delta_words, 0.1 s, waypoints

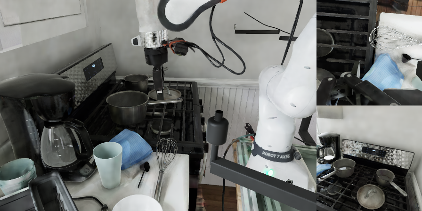R 10 301 745, 11 99 0, -4 0 -100, 87. Camera 543, 0 42 91, 100 0 0

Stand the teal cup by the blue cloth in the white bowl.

R left 93 down 31 near 62 tipaway 5 ccw 10 tipleft 2
